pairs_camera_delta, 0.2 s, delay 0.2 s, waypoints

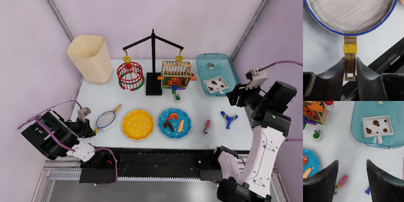R 368 -38 664, -17 -57 81, 98 -19 8, 44. L -333 181 838, 61 11 78, 76 19 -62, 17. Camera 849, -3 -51 -86

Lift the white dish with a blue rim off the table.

R: position x=-56 y=+5 z=+18 rotation rx=+1.9 ry=-11.1 rz=-16.3 grip=-1 | L: position x=+0 y=+0 z=+0 rotation rx=+0.1 ry=+0.1 rz=-0.1 grip=-17
